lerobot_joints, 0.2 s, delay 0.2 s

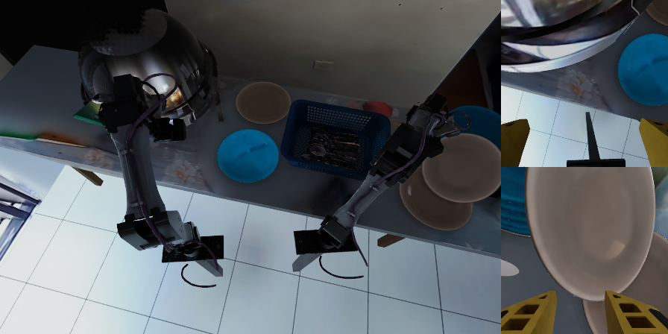R joints -45 122 98 -40 35 29, 286 -651 116, -15 -66 -74, -97 -5 24, 38. L joints 12 78 98 -84 7 11, 277 270 310, 45 -3 -90, -1 -100 2, 93. Camera -186 26 934, 47 -1 -88, -5 -100 -2
{"right_j1.pos": -45.1, "right_j2.pos": 122.5, "right_j3.pos": 98.3, "right_j4.pos": -40.2, "right_j5.pos": 35.0, "right_j6.pos": 28.7, "right_grip.pos": 40, "left_j1.pos": 12.3, "left_j2.pos": 78.1, "left_j3.pos": 98.0, "left_j4.pos": -84.1, "left_j5.pos": 6.9, "left_j6.pos": 11.3, "left_grip.pos": 100}

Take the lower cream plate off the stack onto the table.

{"right_j1.pos": -39.4, "right_j2.pos": 140.0, "right_j3.pos": 123.1, "right_j4.pos": -64.1, "right_j5.pos": 50.0, "right_j6.pos": 26.7, "right_grip.pos": 41, "left_j1.pos": 12.3, "left_j2.pos": 78.1, "left_j3.pos": 98.0, "left_j4.pos": -84.1, "left_j5.pos": 6.9, "left_j6.pos": 11.3, "left_grip.pos": 100}
